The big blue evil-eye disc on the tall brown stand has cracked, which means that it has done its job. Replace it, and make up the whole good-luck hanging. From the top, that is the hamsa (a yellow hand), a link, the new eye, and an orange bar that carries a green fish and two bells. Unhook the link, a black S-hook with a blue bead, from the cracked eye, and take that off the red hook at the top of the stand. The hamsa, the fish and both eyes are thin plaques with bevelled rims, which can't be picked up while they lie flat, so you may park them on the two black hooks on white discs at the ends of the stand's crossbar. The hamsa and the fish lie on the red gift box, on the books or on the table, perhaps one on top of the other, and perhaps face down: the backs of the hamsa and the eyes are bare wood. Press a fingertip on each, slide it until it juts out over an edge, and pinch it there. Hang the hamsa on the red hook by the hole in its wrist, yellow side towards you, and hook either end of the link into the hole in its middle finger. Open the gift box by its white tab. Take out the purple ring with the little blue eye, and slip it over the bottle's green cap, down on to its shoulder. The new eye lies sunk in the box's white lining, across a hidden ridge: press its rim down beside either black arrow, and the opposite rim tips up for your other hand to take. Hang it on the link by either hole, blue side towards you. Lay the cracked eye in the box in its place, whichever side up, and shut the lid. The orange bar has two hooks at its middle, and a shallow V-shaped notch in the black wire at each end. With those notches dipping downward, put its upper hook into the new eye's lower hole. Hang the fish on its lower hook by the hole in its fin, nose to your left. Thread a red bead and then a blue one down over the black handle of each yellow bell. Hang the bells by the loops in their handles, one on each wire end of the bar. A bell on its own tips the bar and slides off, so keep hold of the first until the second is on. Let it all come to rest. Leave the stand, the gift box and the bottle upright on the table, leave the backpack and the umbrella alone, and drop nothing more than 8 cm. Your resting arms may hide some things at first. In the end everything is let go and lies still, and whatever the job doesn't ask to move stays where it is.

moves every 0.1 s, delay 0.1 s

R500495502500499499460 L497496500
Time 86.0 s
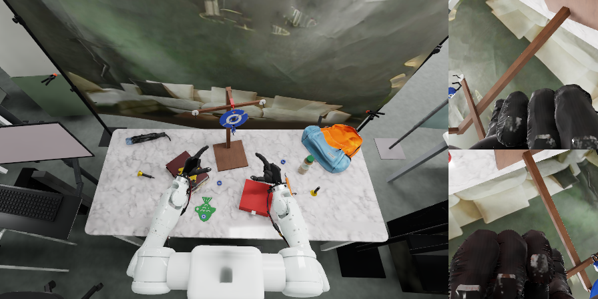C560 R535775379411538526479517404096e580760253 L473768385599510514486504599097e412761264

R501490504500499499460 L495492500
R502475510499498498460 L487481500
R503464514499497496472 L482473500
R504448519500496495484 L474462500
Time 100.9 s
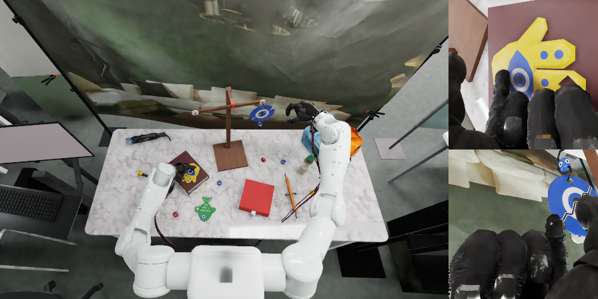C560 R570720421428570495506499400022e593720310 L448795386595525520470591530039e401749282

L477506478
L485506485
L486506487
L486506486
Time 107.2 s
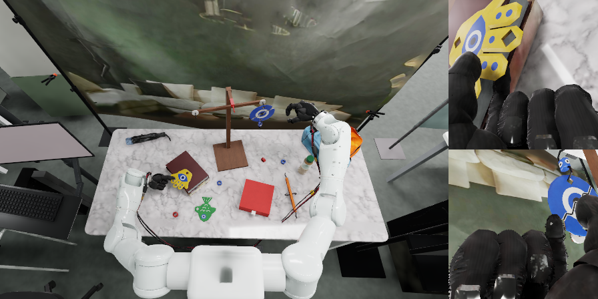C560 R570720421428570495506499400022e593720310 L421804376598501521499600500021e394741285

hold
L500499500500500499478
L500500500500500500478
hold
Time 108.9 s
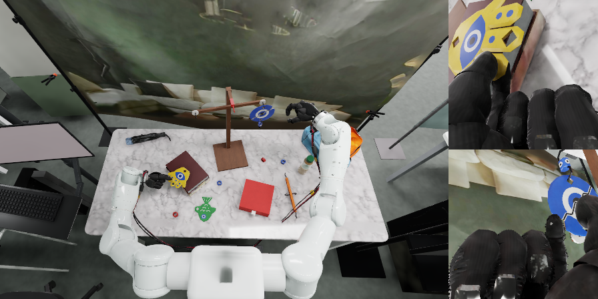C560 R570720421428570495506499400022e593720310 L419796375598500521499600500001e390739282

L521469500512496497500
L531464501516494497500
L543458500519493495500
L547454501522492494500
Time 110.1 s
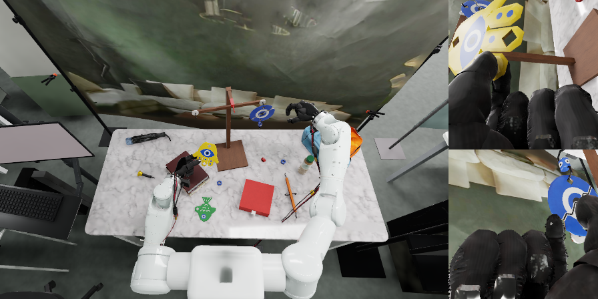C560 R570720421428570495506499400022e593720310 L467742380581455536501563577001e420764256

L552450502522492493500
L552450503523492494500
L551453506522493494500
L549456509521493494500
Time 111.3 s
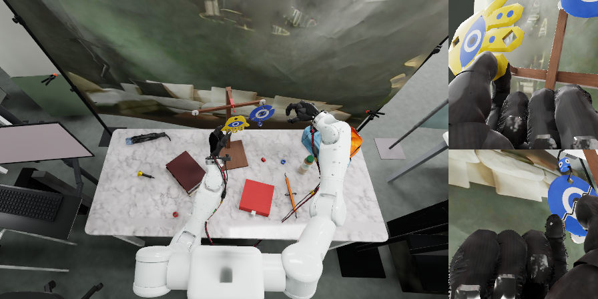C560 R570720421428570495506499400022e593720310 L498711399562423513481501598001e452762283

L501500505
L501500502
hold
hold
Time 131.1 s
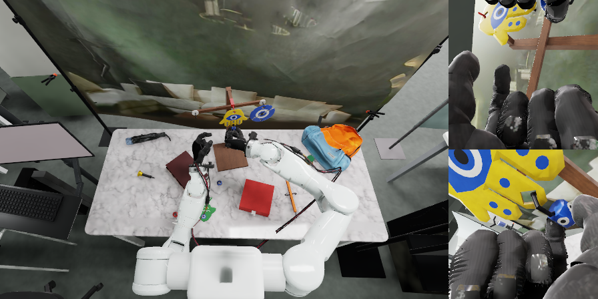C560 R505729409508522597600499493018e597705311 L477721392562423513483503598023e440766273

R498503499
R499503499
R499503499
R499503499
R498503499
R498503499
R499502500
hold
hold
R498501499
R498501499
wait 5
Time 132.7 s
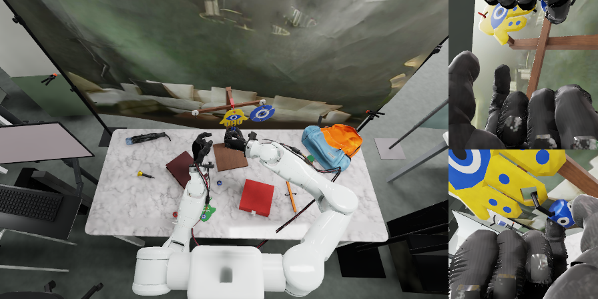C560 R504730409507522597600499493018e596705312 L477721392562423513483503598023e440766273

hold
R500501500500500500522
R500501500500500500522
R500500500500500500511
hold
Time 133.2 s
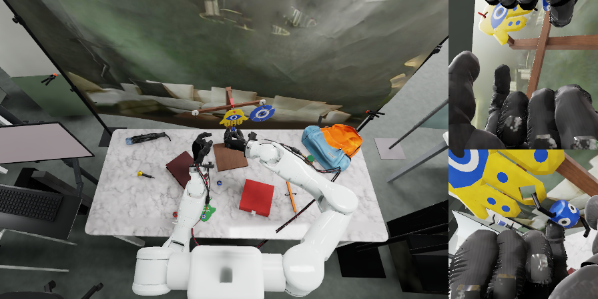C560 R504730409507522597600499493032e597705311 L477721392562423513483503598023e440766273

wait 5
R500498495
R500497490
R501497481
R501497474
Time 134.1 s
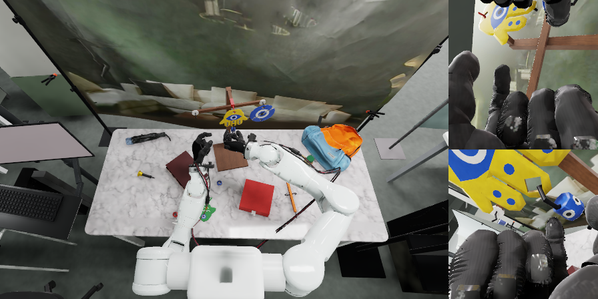C560 R504729405507522597600498493033e598705310 L477721392562423513483503598023e440766273

R502504471497501501500
R505513472495501501500
R511525468492502501500
R514535464490503501500
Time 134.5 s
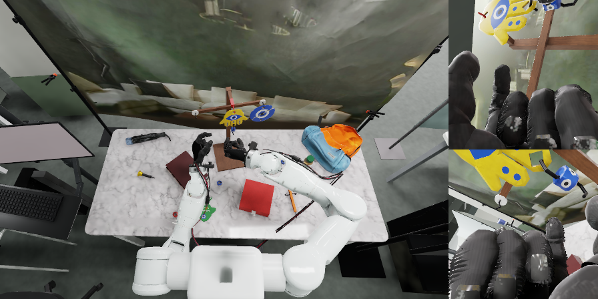C560 R505732395508526596600500491033e603705305 L477721392562423513483503598023e440766273

R515543458488503502500
R516546456487502502500
R517546455487502502500
R517545455487503502500
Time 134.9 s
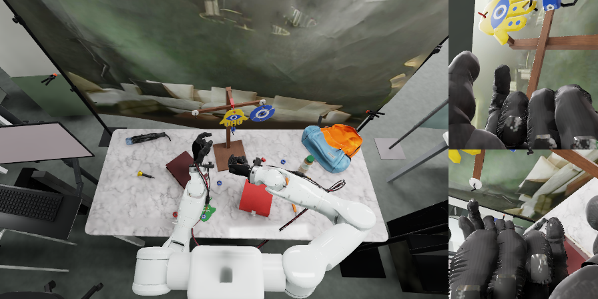C560 R511750377511543589599501487033e610708295 L477721392562423513483503598023e440766273

R517546454487503502500
R517546455487503502500
R517546455486503502500
R517546455486503502500
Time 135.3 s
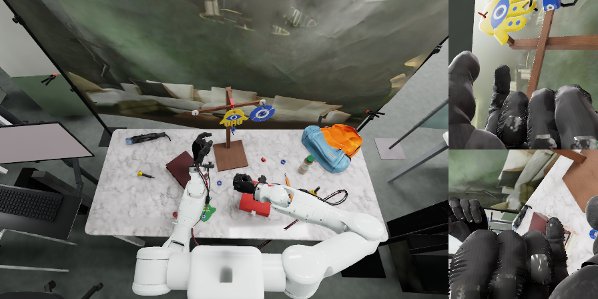C560 R517767360513559580599501483033e615709285 L477721392562423513483503598023e440766273

R517546455487504502500
R518546455487504502500
R518545454486503502500
R518545455487503502500
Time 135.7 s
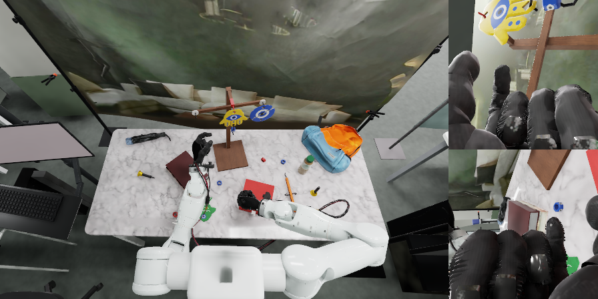C560 R524785342514572568598502478033e617710278 L477721392562423513483503598023e440766273

R516541460488503502500
R516538464489503501500
R513529472492502501500
R511524477493502500500
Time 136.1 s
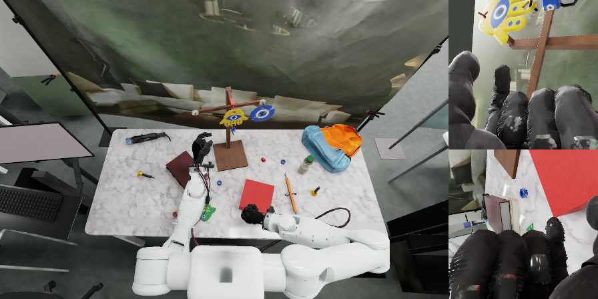C560 R528799328514581557597501475033e618711274 L477721392562423513483503598023e440766273

R508516485495502500500
R506510490497501500500
R504505496
R503503499
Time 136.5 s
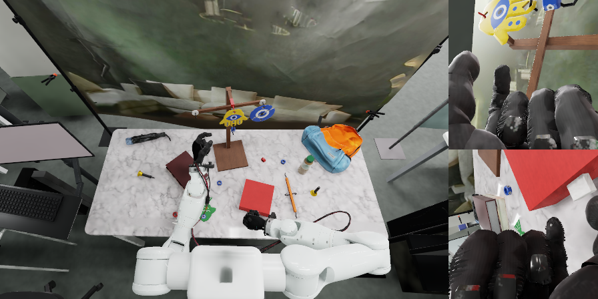C560 R530803324514584553596500474033e618712273 L477721392562423513483503598023e440766273

R502501500
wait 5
R502507504500500500495
R503513508500500500495
R502514508
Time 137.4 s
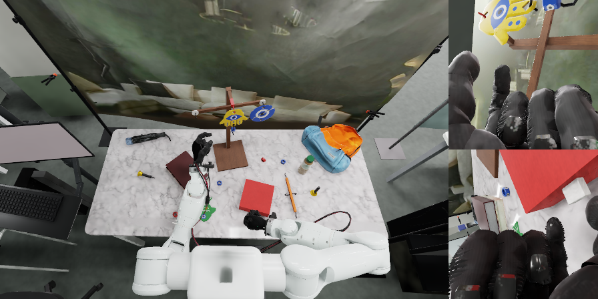C560 R531805325514584553596500473032e618712273 L477721392562423513483503598023e440766273

R501511507
R501508506
R501507505
R500506505
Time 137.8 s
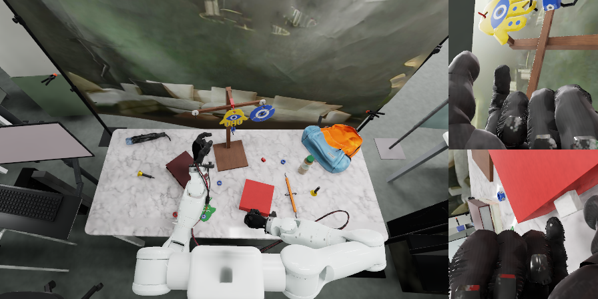C560 R532809327515584553596500473031e617715276 L477721392562423513483503598023e440766273

R499506505
R500506505
R500505504
R499503503
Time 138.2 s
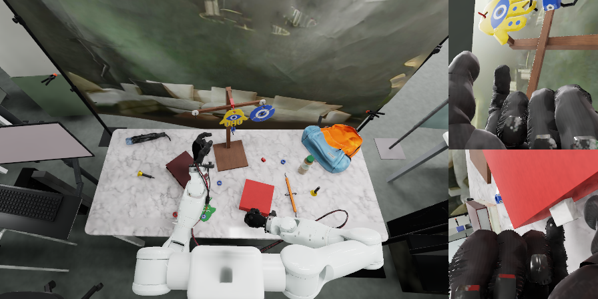C560 R532812329515584553596500473031e616716277 L477721392562423513483503598023e440766273

R498500501
R499499501
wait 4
R499500501500501500495
R499500500500501500495
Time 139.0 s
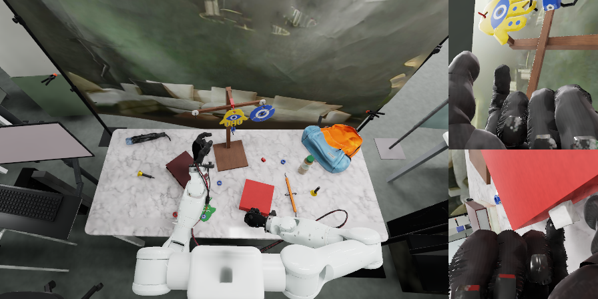C560 R532812329515584552596500473028e616716277 L477721392562423513483503598023e440766273

R499500500500500500492
R498500500500500500492
R499500500500500500492
R499500500500500500493
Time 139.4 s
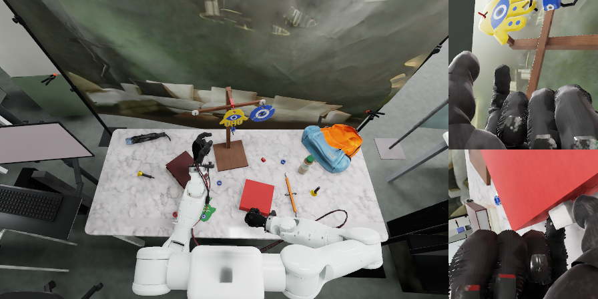C560 R532812329515584552596500473020e616716277 L477721392562423513483503598023e440766273

R499500500500500500495
R499500500500500500495
R499500500500500500506
hold
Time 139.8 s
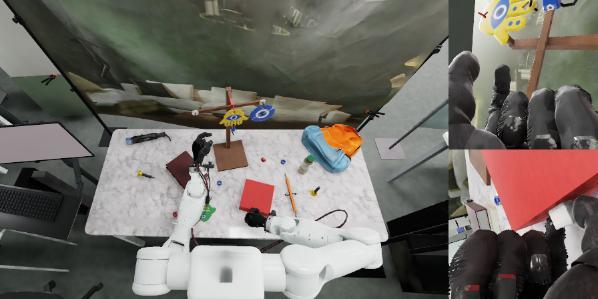C560 R532812329515584552596500473020e616716277 L477721392562423513483503598023e440766273

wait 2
R499486501498500501500
R499472502496500501500
R501463506496499502500
R502462510496499502500
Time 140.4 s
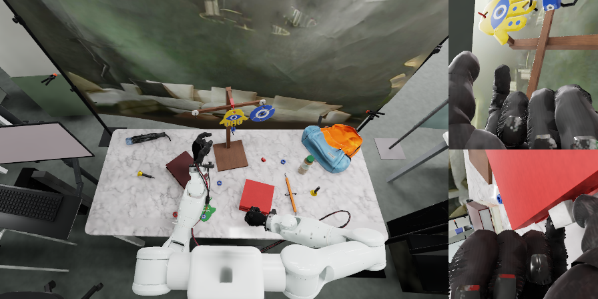C560 R532804329514587547596500473019e618712275 L477721392562423513483503598023e440766273

R503463514496500502500
R503464516497500501500
R504466519497500501500
R505466522497500502500
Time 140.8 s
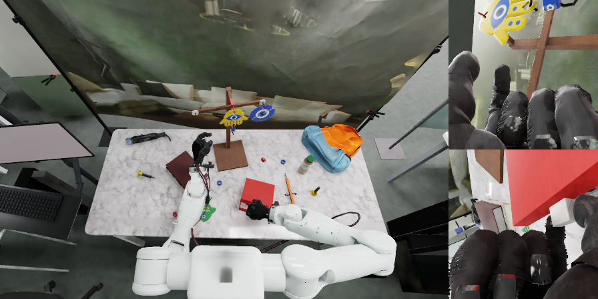C560 R533791334512591540596499473019e620706272 L477721392562423513483503598023e440766273

R507468525497500502500
R508470527497501501500
R509473529497501501500
R509474531497501501500
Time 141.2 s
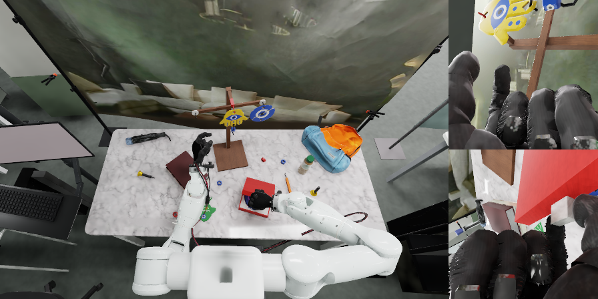C560 R535780342509594533596500473019e620703273 L477721392562423513483503598023e440766273

R509477533497501501500
R510478535497500501500
R511481536497500501500
R511483538497501501500
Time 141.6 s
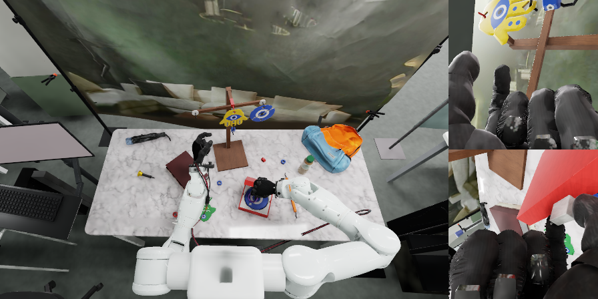C560 R538773353507596527597500474019e618703279 L477721392562423513483503598023e440766273

R511487538497501501500
R511490538496501501500
R511493538496501501500
R512495539496502501500
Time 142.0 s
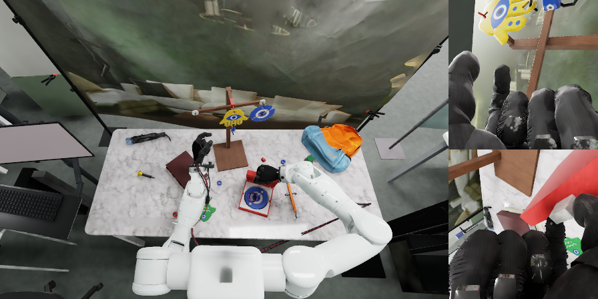C560 R541769365505598521597500474018e615704286 L477721392562423513483503598023e440766273

R509498525
R508500522499501500500
R508501522498500501500
R508502524497501500500
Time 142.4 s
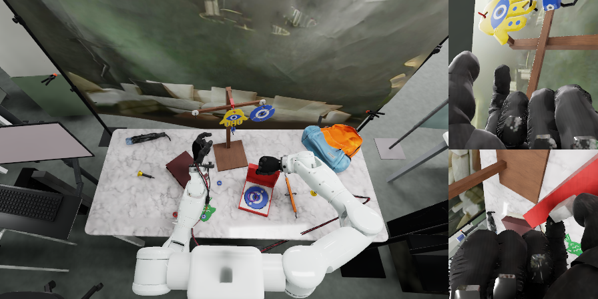C560 R544769376504599516597501474018e611705294 L477721392562423513483503598023e440766273

R506501515
R505501512
R505502511499500501500
R505502512
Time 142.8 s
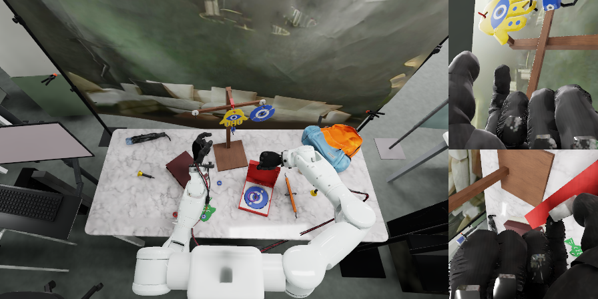C560 R546770381503599514596500474018e608706299 L477721392562423513483503598023e440766273

R505502511499501500500
R504502509
R504502508499501500500
R504502508
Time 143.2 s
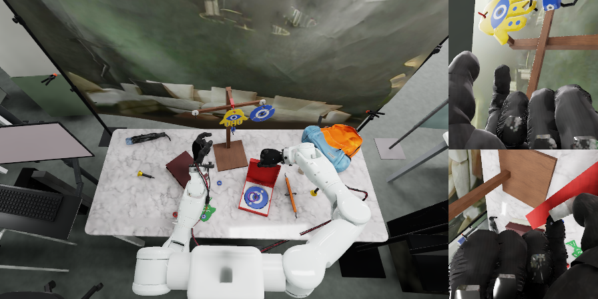C560 R546771384503599512596500473018e605707302 L477721392562423513483503598023e440766273

R504502508499500500500
R503501505
R502500502
R502499501
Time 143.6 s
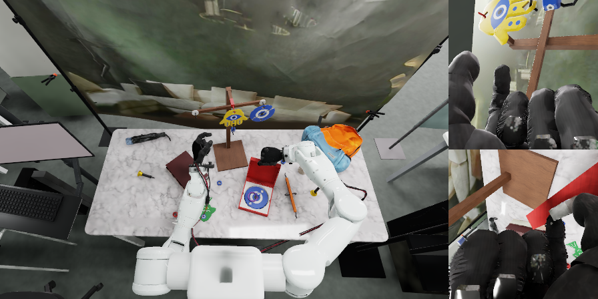C560 R547771386503599511596500473018e604707304 L477721392562423513483503598023e440766273

R502499501
R502499501
R502499501
R502499501
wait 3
R500499500500500500515
R500499500500500500515
R500500500500500500507
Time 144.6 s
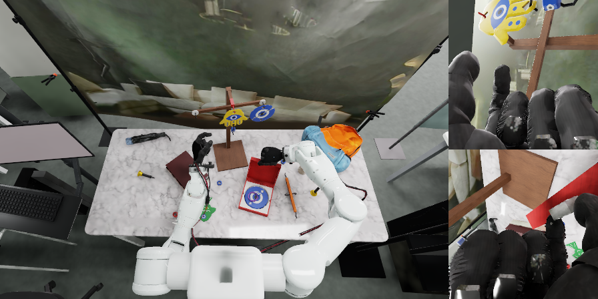C560 R547771386503599512596500473025e604707304 L477721392562423513483503598023e440766273

hold
hold
hold
hold
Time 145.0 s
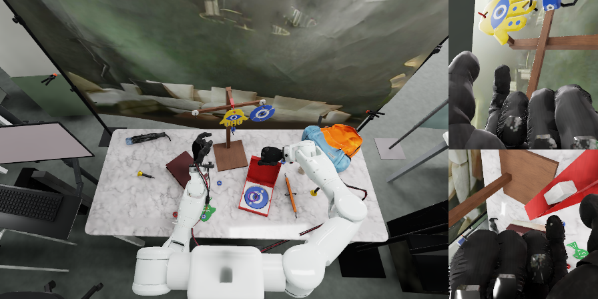C560 R548771386503599512596500473026e604707304 L477721392562423513483503598023e440766273

hold
R500497502
R501493504
R501485505
R500480505
R500478504
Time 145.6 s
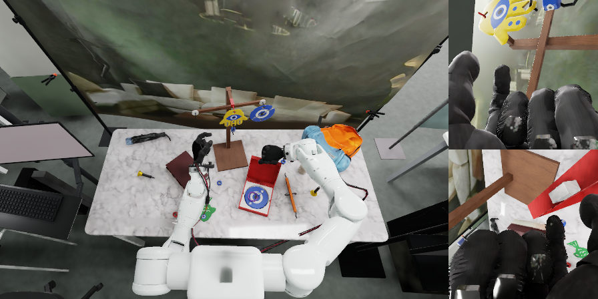C560 R548767387503599511596500473026e604706304 L477721392562423513483503598023e440766273

R500480501500501501500
R500487499499503501500
R500494497499504501500
R499507490496508503500
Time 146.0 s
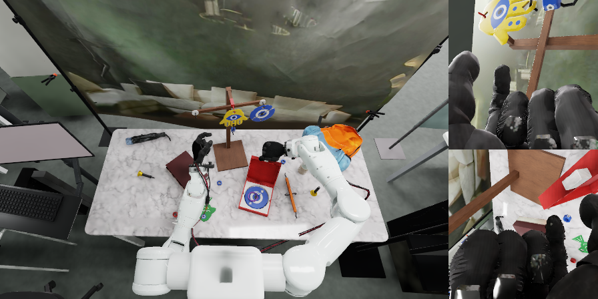C560 R548761387502599510595501470026e605704302 L477721392562423513483503598023e440766273

R498517485494511505500
R497531476491516507500e515508477
R496538471489520509500e517509473
R497546465487522508500
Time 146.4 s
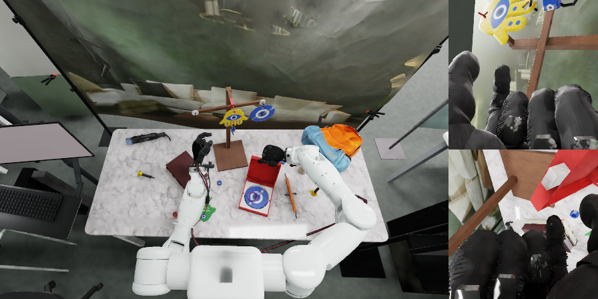C560 R547770381492600500585507448026e610707295 L477721392562423513483503598023e440766273

R496547463487523509500
R495545463487522510500
R495546463486522510500
R495542467488520509500
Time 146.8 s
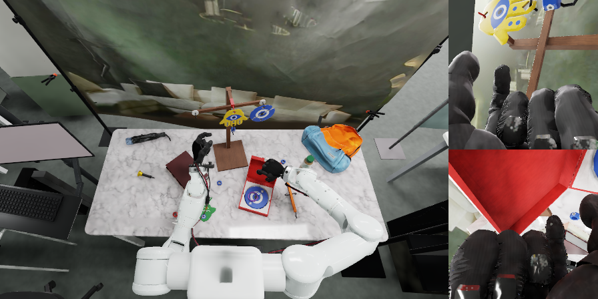C560 R545787369475596489561507421026e614711285 L477721392562423513483503598023e440766273

R496537470489517507500
R497529476491514506500
R497524480493511505500
R498516486495507503500
